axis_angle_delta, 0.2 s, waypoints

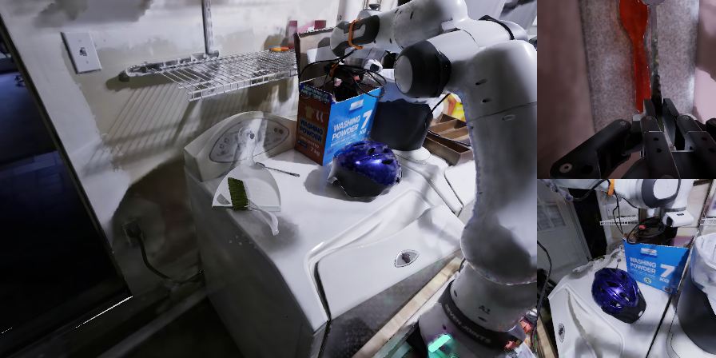R 677 -330 151, 8 4 -100, 100 0 8, 13. Camera 4 521 561, 66 -48 -58, -58 -81 2

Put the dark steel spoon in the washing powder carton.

position: 0.4 0.2 -1.1; rotation: -0.78 0.51 -0.37 2.7; gripper: 0.0
